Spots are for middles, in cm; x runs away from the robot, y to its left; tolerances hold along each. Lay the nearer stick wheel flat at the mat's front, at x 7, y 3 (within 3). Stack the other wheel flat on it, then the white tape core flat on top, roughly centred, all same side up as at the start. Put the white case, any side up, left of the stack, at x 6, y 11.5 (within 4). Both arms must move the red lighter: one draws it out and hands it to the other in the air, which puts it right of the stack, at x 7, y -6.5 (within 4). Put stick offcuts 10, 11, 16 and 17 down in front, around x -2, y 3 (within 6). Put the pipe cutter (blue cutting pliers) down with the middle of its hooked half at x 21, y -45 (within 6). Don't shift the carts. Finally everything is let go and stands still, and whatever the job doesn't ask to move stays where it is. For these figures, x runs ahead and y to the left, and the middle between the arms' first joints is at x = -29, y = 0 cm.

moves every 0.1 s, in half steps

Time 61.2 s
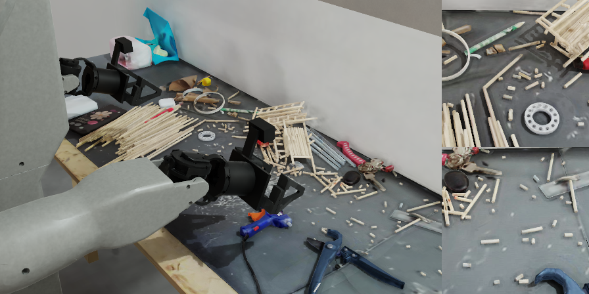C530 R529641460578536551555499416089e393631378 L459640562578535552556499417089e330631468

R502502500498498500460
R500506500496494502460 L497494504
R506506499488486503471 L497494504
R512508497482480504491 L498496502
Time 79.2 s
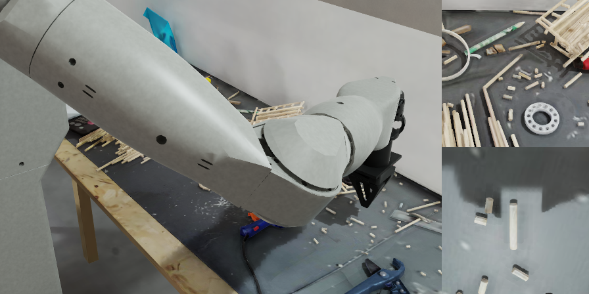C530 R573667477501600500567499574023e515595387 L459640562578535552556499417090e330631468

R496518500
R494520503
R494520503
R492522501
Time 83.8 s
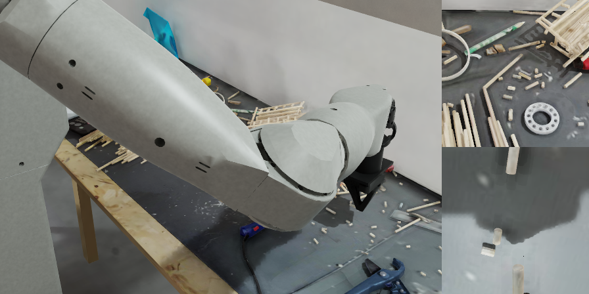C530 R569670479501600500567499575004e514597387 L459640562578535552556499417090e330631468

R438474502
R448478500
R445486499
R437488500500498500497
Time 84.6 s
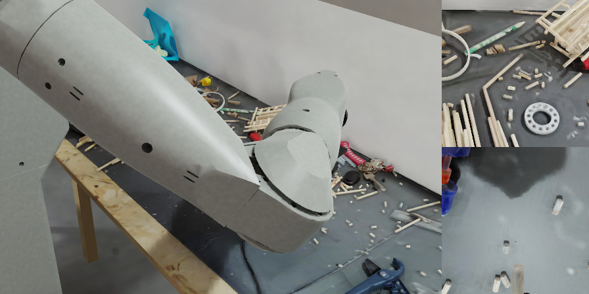C530 R545664480500600501566499575004e511597378 L459640562578535552556499417090e330631468

R427496497e498494480
R444498501e503492488
R450496502500496500497
R446490507
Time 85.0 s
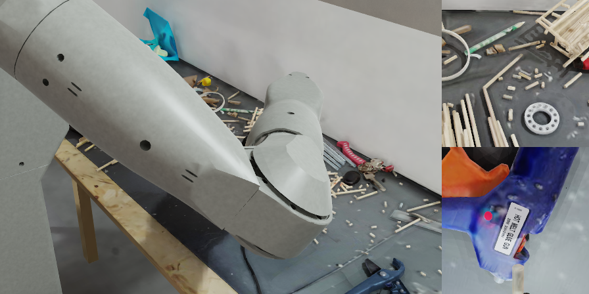C530 R533665479498600499564502576004e510597375 L459640562578535552556499417090e330631468

R434496502
R444500503
R441506499
R436500504500496500497
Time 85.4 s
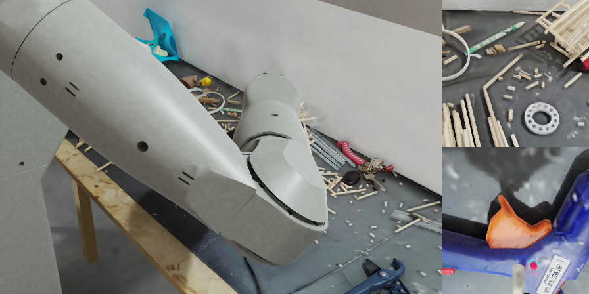C530 R521664480500600500564500577004e509598373 L459640562578535552556499417090e330631468

R426498505
R444496505
R444500503
R434498504
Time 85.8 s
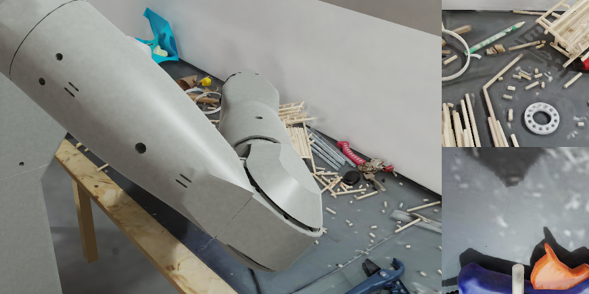C530 R510664480501600500564500577004e507600372 L459640562578535552556499417090e330631468

R424498507
R436498508500496502497
R442500507
R436498506502496498497
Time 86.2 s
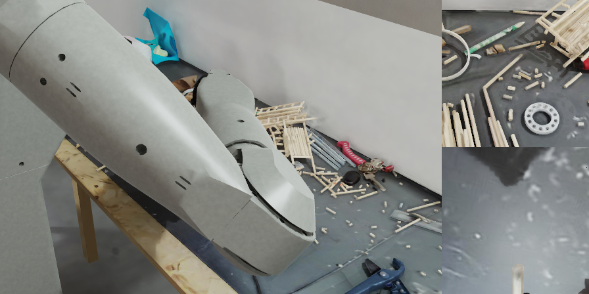C530 R497664480501600500563500577004e506602373 L459640562578535552556499417090e330631468

R426498507
R436498506
R438498508
R436496506
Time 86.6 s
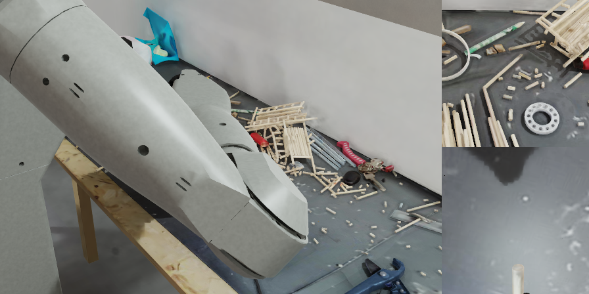C530 R485664481501600500563499578004e504605375 L459640562578535552556499417090e330631468

R426496507500498500497
R438496508e482524514
R439504510502496504497
R430510505
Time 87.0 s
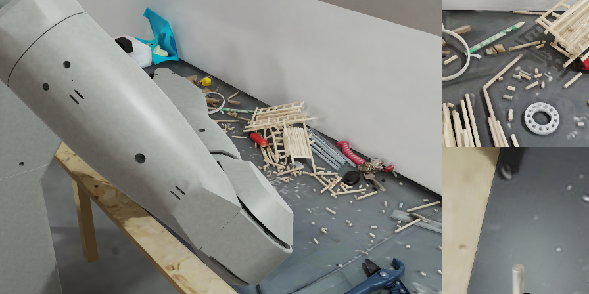C530 R474664482502600500562499579004e499610377 L459640562578535552556499417090e330631468

R418516502
R426512503500496504497
R440532503500496504497
R465550506
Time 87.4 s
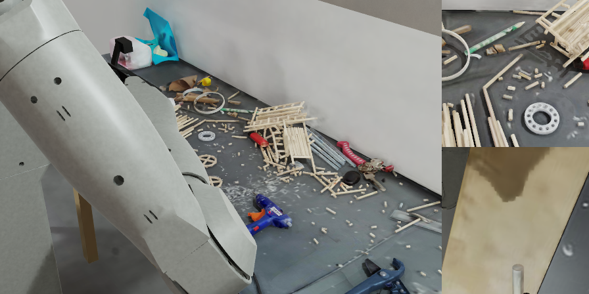C530 R461669482500600500560500580004e489619377 L459640562578535552556499417090e330631468

R483544506
R488534499e459524495
R492522501e459524495
R490522501
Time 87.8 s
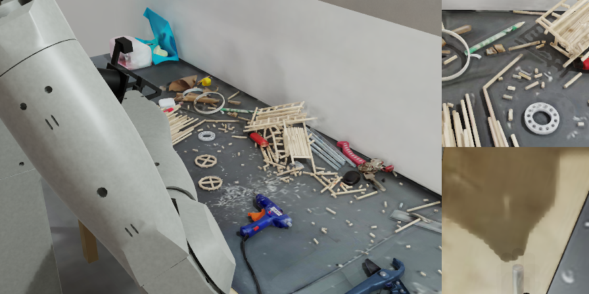C530 R461675482501600501561499579004e483622376 L459640562578535552556499417090e330631468

R490522501
R498520502
R498518502e468518498
R496510502500498500514e469516498
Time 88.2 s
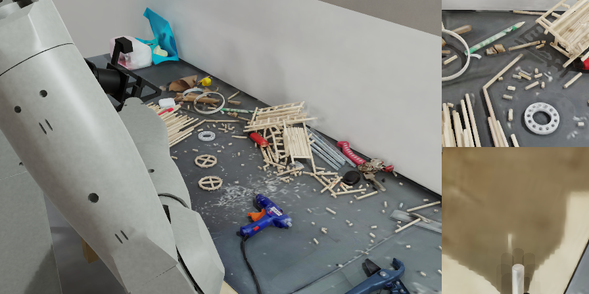C530 R461679482501600501561498579005e479624375 L459640562578535552556499417090e330631468

R488506501500500502513
R486504500499498504510
hold
hold
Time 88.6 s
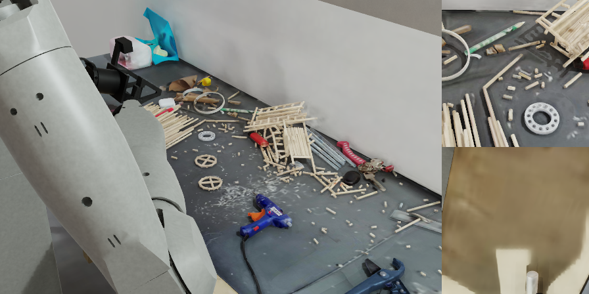C530 R459680482500600500560500580015e477625375 L459640562578535552556499417090e330631468

hold
R500494502
R502488502
R500480500
R502474500e490504499
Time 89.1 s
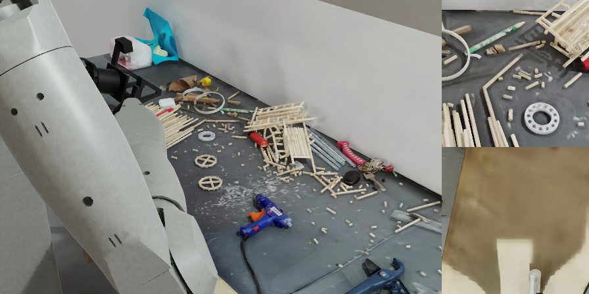C530 R459678481499600499560501580015e477625375 L459640562578535552556499417090e330631468

R504456503e494504501
R500446504
R488466499
R500486504
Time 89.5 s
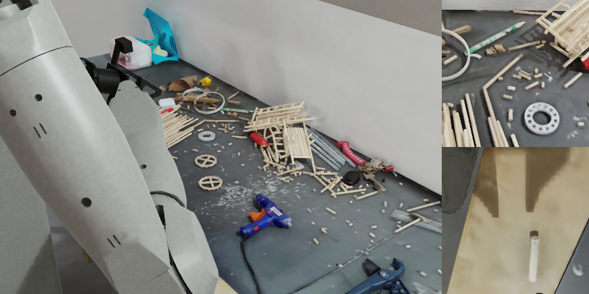C530 R458670481498600499560502580015e478625376 L459640562578535552556499417090e330631468

R504496503
R504500501
R504500501
R504500501
R504500501
hold
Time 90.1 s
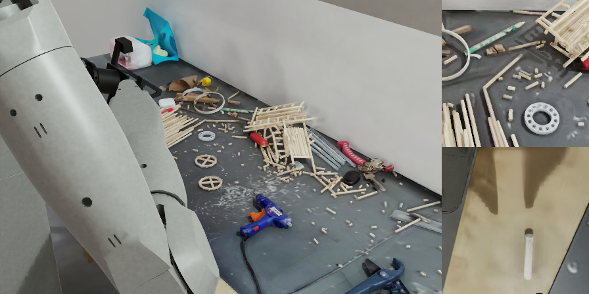C530 R458670482499600500560501580015e478625376 L459640562578535552556499417090e330631468

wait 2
R510494501500502500509
R520488502500502500509
R543476503500502500505
R561470501500502500500
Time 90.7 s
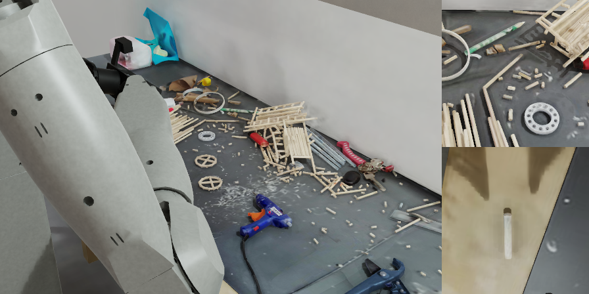C530 R464667483499600501561500579023e480624376 L459640562578535552556499417090e330631468

R550476500e514492498
R550482500500502498500e514492498
R552484500498504500500
R563482500
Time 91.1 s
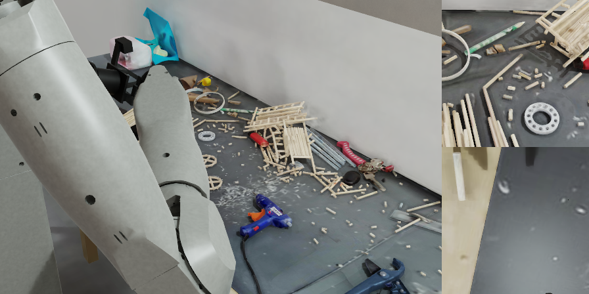C530 R473663484500600501563499578023e483622376 L459640562578535552556499417090e330631468

R550484500
R555486501500504498500
R557492501
R569494502498504502500e540472501
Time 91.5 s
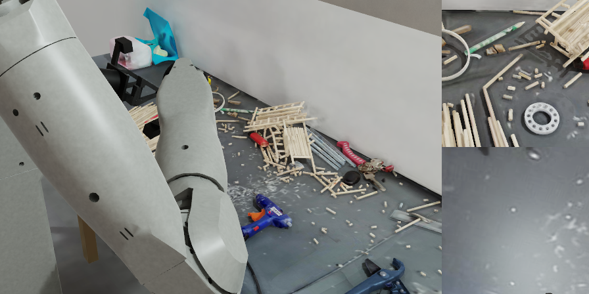C530 R484660484499600500564500577023e487620377 L459640562578535552556499417090e330631468

R552494500e540470499
R564490500500504496500
R569494504500504498500
R567500502500504502500
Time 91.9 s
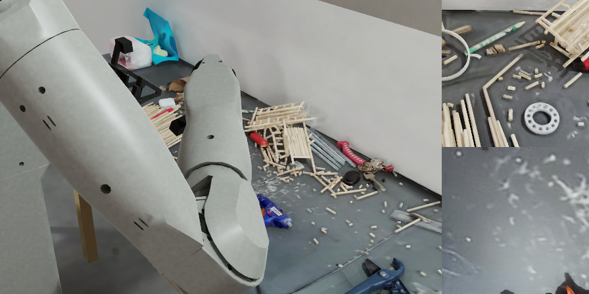C530 R499659485500600500567500574023e494615377 L459640562578535552556499417090e330631468

R549502502e530476500
R549498502500504500500e536470502
R566496500
R581494504500506498500
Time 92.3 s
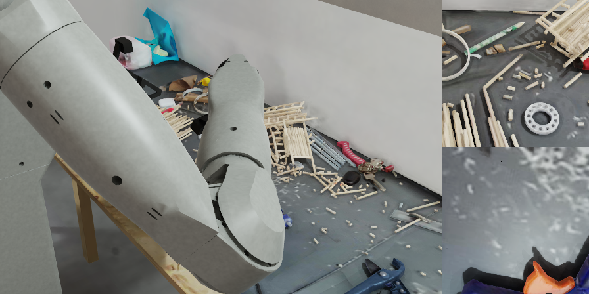C530 R507659486499600500568501573023e498612378 L459640562578535552556499417090e330631468

R557498503
R547500502e529474505
R557504503498502502500e533470508
R579494502500504498500
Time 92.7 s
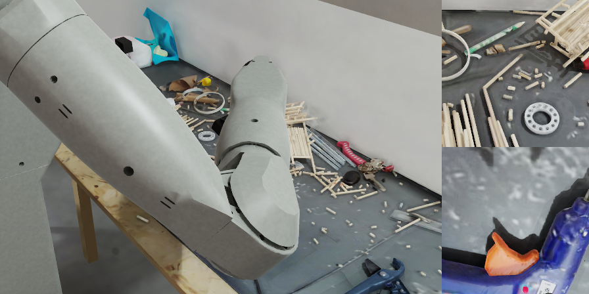C530 R520660487499600500570501571023e503608380 L459640562578535552556499417090e330631468

R569492502501506496500
R552498500
R555504503498502502500e528474513
R567502506498504500500e532470516
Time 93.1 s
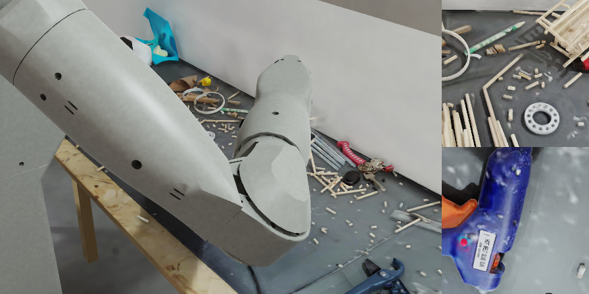C530 R532660487499600499572501569023e507605382 L459640562578535552556499417090e330631468

R559490505
R563486504502504498500
R563500504500504500500
R569504506500506502500e523478521
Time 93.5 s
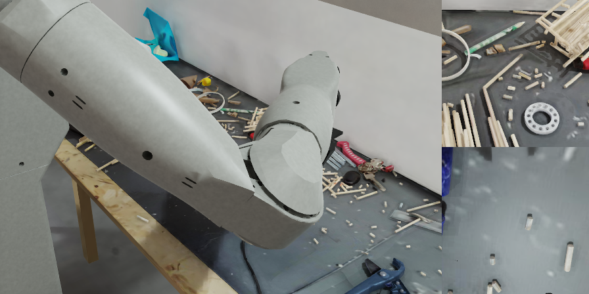C530 R546659487500600500575500566023e510601385 L459640562578535552556499417090e330631468

R545504507e522476513
R543502507
R545508507
R543518503500502500500
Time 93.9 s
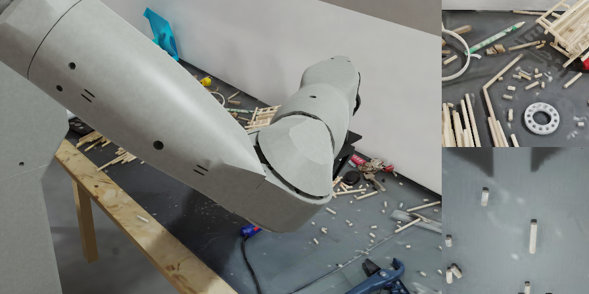C530 R556661488501600499576500565023e513598389 L459640562578535552556499417090e330631468

R523514503
R505514505
R497520504e504496503
R494524503e504496501
